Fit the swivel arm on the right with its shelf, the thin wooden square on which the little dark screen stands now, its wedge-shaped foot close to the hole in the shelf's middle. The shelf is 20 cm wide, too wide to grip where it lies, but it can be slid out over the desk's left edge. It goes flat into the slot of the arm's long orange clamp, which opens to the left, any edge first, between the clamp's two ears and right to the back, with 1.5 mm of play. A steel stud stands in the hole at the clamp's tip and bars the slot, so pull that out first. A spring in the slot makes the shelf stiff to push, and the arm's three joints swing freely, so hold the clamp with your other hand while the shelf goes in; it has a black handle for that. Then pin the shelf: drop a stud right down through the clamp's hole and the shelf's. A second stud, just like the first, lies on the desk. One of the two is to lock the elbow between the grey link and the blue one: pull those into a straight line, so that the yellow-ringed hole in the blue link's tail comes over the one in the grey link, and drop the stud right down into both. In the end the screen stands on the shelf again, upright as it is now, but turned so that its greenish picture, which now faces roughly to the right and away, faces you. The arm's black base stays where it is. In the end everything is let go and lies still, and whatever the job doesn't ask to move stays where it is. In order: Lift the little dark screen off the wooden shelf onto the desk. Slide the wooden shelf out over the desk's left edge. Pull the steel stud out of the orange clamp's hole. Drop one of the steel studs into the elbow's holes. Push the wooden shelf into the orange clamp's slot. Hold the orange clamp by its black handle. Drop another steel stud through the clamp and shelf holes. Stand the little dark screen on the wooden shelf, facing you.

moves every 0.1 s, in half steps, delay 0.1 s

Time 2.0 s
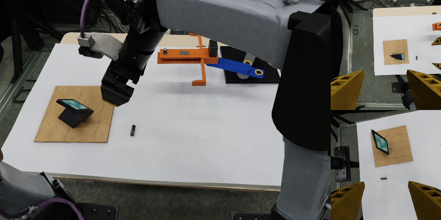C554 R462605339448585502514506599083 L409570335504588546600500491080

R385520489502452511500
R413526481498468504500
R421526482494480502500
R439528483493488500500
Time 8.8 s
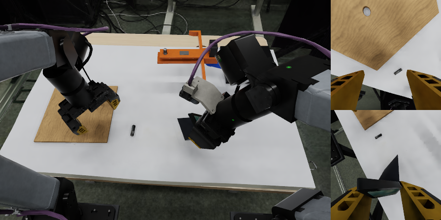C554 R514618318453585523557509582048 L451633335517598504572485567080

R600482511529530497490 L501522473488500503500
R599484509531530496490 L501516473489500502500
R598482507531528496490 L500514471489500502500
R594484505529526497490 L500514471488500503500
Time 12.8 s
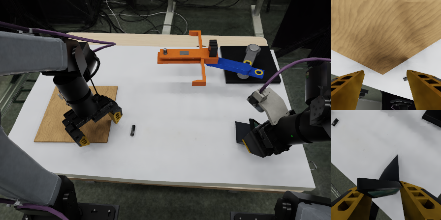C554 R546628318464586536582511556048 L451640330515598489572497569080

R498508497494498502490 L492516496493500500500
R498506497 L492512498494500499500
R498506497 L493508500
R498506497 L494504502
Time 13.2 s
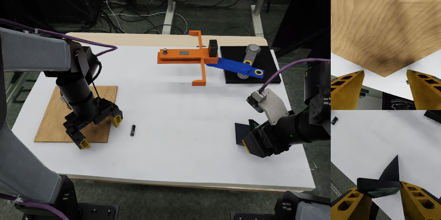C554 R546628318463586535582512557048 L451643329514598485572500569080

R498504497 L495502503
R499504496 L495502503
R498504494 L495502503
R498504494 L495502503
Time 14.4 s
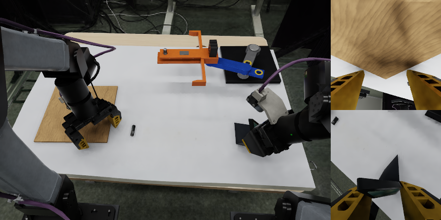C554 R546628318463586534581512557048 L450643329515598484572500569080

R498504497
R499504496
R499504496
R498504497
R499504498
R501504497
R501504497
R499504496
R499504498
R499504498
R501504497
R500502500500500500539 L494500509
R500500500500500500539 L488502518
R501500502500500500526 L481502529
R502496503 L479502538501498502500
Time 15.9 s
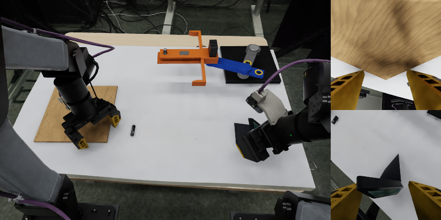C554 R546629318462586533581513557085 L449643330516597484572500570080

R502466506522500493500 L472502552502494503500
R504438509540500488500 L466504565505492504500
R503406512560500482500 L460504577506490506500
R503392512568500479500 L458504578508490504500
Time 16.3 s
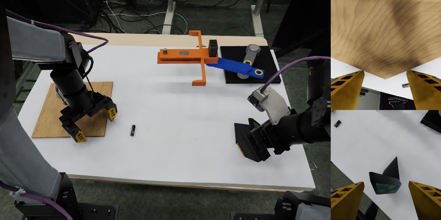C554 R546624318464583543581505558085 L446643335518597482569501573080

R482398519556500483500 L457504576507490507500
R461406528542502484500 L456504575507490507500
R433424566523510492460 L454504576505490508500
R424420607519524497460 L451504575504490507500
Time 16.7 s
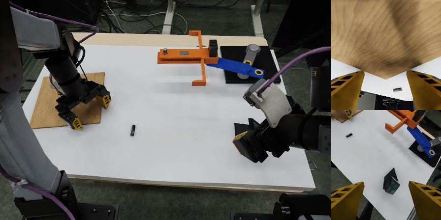C554 R541613317465573558577486563085 L441644344519597484565500576080

R424422653518536502469 L451504571504490507500
R424430679518544510489 L449506572504488507500
R423428689522546515494 L448506570504488507500
R414424690524542518500 L449504567503488505500
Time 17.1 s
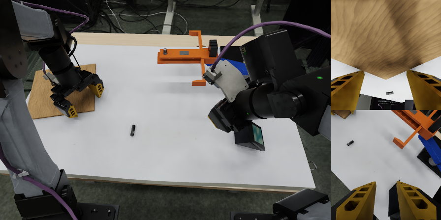C554 R524614331470582549577490563036 L434644356520597486559500581080

R402418686525536520500 L449506560502488506500
R396422683522534519500 L449506560501488504500
R397432675519532518500 L449506560501488504500
R399440667517530518500 L447506558501488504500
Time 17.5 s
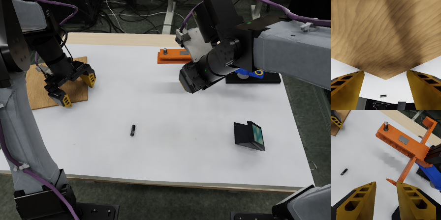C554 R512612352474583550585495553036 L428644365520597488554499584080

R414446643513528516500 L454506550501490504500
R427452622510526512500 L460508541499490503500
R454466583507520507500 L475508524498494504500
R471480555507516503500 L484508513
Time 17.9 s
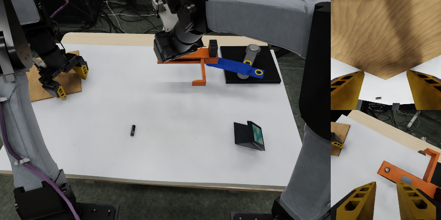C554 R497610374473581552590501544036 L421644373520597490549499587080

R489490534504512499500 L492478505
R491490527505510497500 L493450504
R491488527508510497500 L478420507509496499460
R493488529511508498500 L465402501516496492460
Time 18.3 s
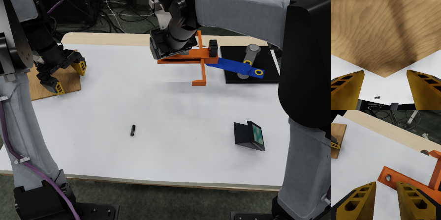C554 R494612378474583550591504541036 L419641376519598492549498587071

R491488527511508498500 L439414502537494480479
R491490527509508496500 L421418511559496473500
R491492530509506496500 L416426524579498467500
R491492530509506496500 L417438540589502468500
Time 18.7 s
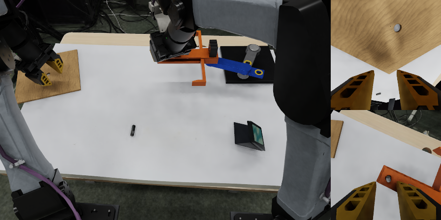C554 R494615378475584548592504540036 L406634375526596506541483590040

R493492526509506496500 L422448556595504466500
R495492522509506496500 L425446564601506467500
R494492520509506496500 L423440565603506468500
R494492520509506496500 L422444563603506468500
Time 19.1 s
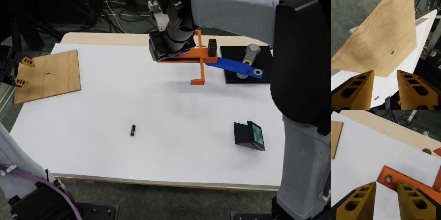C554 R493615379475584548592504540036 L389630377538582543529445578040

R494492520509506496500 L421454559601508467500
R494492520509506496500 L420460557600508466500
R496492519508506497500 L424462555599506468500
R495492515507504500500 L427460553598504474500
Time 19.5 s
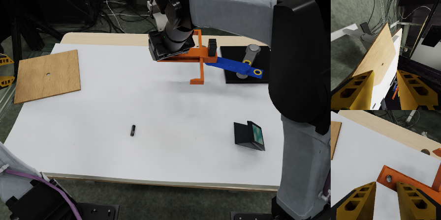C554 R493615379478584550592502539036 L374630382547552571514416552040

R498492511506502501500 L449474543585506480500
R498492508 L470494531568508484500
R497492507 L492516520552512488500
R497492507 L502526513541512493500
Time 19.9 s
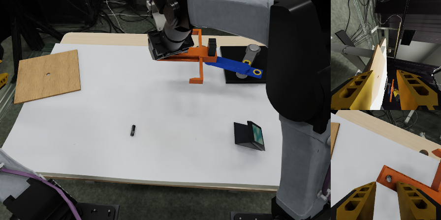C554 R493615380479583551593500538036 L364634387547521586502403522040

R497492507 L505528508536512496500
R496492505 L508530504532512498500
R496492505 L508522502527512501500
R498492504 L512516497524512503500
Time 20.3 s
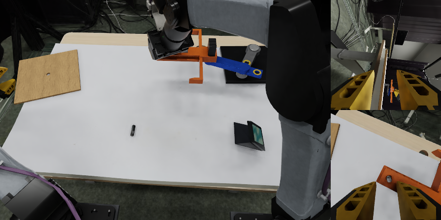C554 R493615381479583551593500538036 L363644389547507588495401511040

R499494503 L512494497519512507500
R499494503 L509474499517512511500
R498494501 L506462501516512513500
R498496501 L506466501513510513500
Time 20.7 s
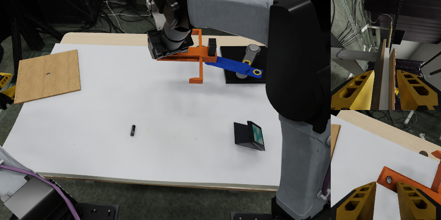C554 R493614381478583552593500538036 L364648388548502588492401507040

R500496500 L507476500509510511500
R500496500 L509486496507508507500
L508490497507508507500
L504492499504504507500
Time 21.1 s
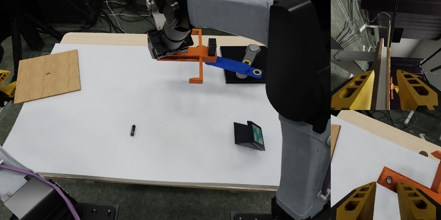C554 R493614381478583552593500538036 L364645388550500587494400504040

hold
hold
hold
hold
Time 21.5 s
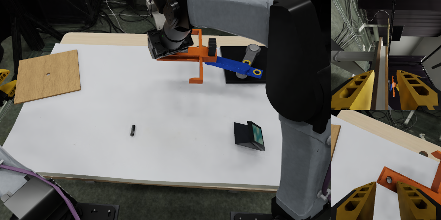C554 R493614381478583552593500538036 L365644388552500586498400501040

hold
hold
hold
L501496502
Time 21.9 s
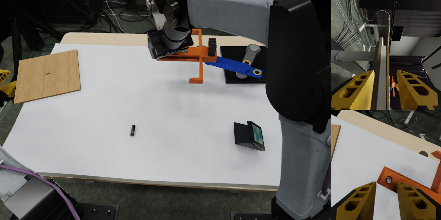C554 R493614381478583552593500538036 L365645388552500586497400502040

L501496502
L499494503
L499492503
L499492503
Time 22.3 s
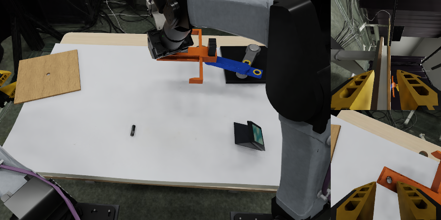C554 R493614381478583552593500538036 L365646388552500586496400502040

L499492503
L497490502
L497490502
L497490502
R502496506 L497490502
R505496511500502500500 L497490502
R505498511 L497492502
R504506509 L497492502
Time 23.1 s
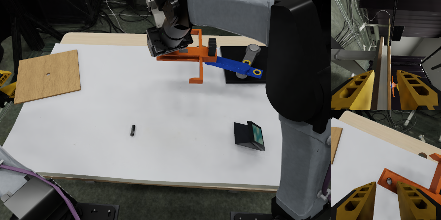C554 R492612382478581553593501538036 L365646388552500586496400503040

R507514507496502498500 L498494501
R508516512495504496500
R510522512492504496500
R511528510492504496500
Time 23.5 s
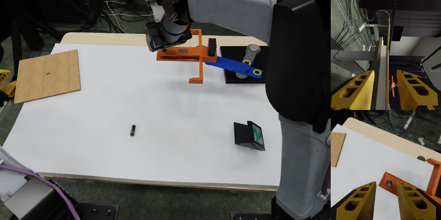C554 R491609384476579556593501538036 L365645388552500586497400502040

R516536502488504493500
R517542496487502492500
R516542495488502493500
R517540493488502493500
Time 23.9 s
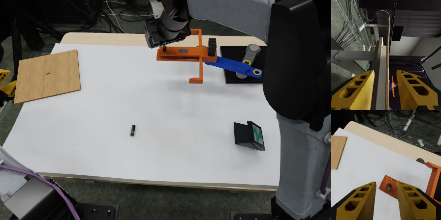C554 R491608385476579557593501538036 L365644388552500586497400502040

R517540493488502493500
R514538493488502493500
R511532491489502495500
R505520489492500496500
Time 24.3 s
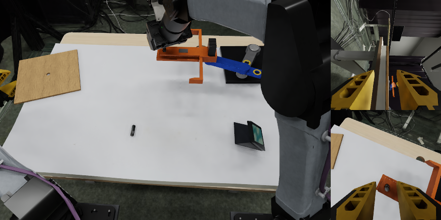C554 R492611386478581555593501536036 L365645388552500586497400502040

R503508493
R502502496
hold
hold
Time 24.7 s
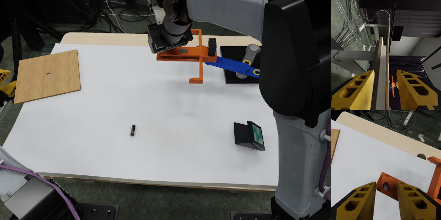C554 R493613385479582553593501536036 L365645388552500586497400502040

hold
hold
R496500498500500500465
R493500497500500500465
R493500497500498500485
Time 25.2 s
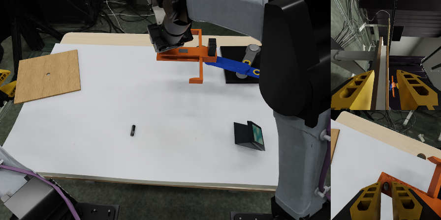C554 R493613385479583552593500536012 L365645388552500586497400502040

R493500497500498500493
R493500497500498500493
R493500497500500500493
R493494500
R491488504
R480488518
R471488533
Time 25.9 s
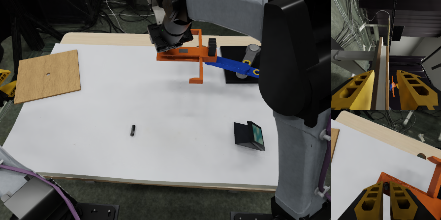C554 R493613385479583552593500536008 L365644388552500586497400502040

R462488544
R461488547
R462488544
R460490541
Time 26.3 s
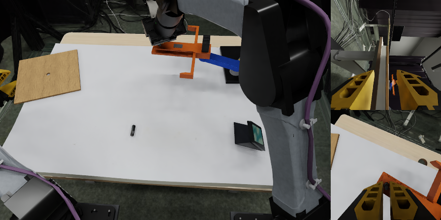C554 R489613392479583552593500536008 L365644388552500586497400502040

R456490536
R454492532
R454492521
R457494511
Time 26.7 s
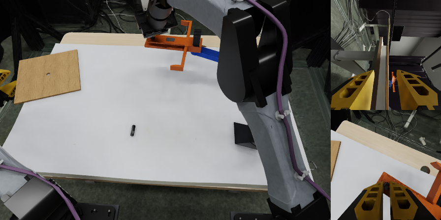C554 R483613400479582552593501537008 L365644388552500586497400502040

R461494499502500499493
R462494496503502501493
R465494487
R466494484502502499493
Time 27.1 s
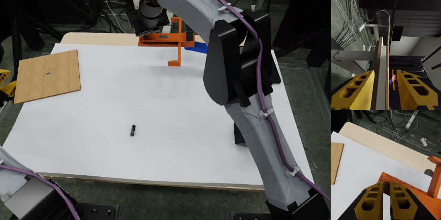C554 R478613401478583552593501537008 L365644388552500586497400502040

R471492474
R476492468
R480492463
R482492454
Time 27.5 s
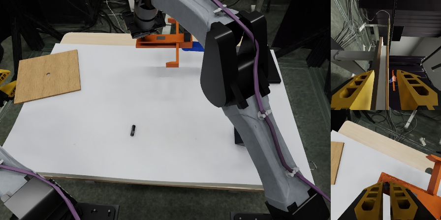C554 R476613399481583552593499536008 L365644388552500586497400502040

R481492457
R482490462
R482490469
R481490472
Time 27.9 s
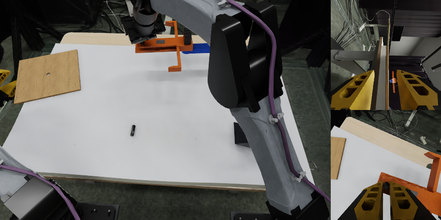C554 R476613393481583552593499536008 L365644388552500586497400502040

R483490478
R482490480
R488490486
R497490488501500504493
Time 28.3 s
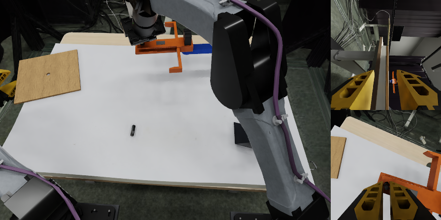C554 R476613392481583552593498536008 L365644388552500586497400502040

R497482488502500506493
R497474488504500507493
R497464488504500507493
R498456487505500508493
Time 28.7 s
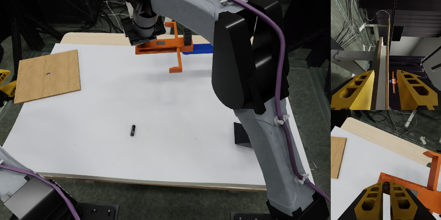C554 R476613392481583553593499536008 L365644388552500586497400502040

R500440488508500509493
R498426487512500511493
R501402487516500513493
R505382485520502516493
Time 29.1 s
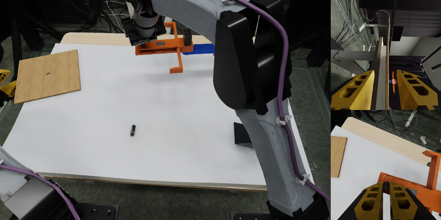C554 R477612391480583553593499536008 L365644388552500586497400502040

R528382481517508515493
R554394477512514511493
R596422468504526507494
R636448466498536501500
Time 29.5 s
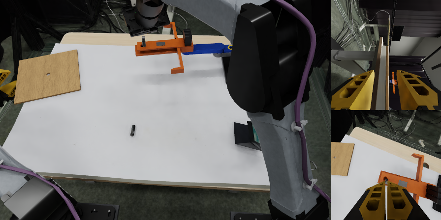C554 R480601388478580556594502534000 L365644388552500586497400502040

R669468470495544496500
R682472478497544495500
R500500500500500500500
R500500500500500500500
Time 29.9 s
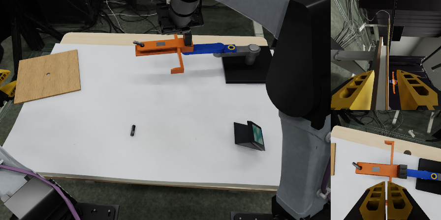C554 R503601385490583554599501516000 L365644388552500586497400502040

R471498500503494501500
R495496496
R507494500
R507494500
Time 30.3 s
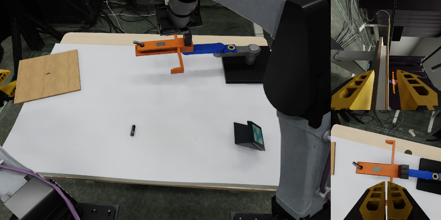C554 R500601385489584554598501519000 L365644388552500586497400502040

R478494507504484502540
R450496511506464501540
R421496521508444502526
R397496532514432503500
R384490538516424506500
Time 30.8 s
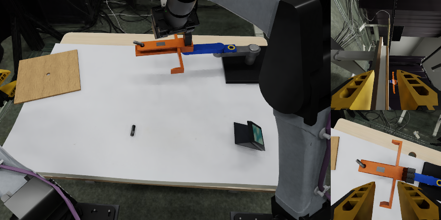C554 R496603386483584551595500532040 L365644388552500586497400502040

R378486537519420507500
R384482531517426508500
R399488518513434506500
R427500502507450503500
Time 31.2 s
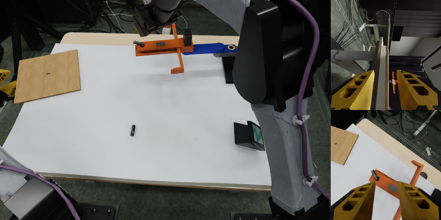C554 R482604393465581547579499561040 L365644388552500586497400502040

R450510492502464499500
R468518488497476499500
R472518490497484499500
R476518492497488499500
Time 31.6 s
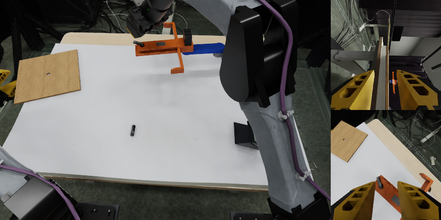C554 R476606394458581542570498572040 L365644388552500586497400502040

R477518494497490499500
R477510494498492501500
R478502493499492503500
R478494493501492504500
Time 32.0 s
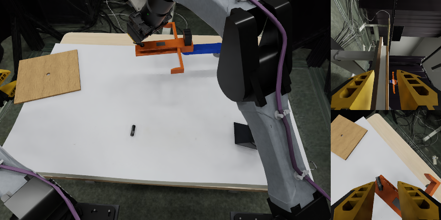C554 R476609394459582540569499573040 L365644388552500586497400502040

R478492493501492504500
R480492494502494503500
R480492494502494503500
R481494496502494503500
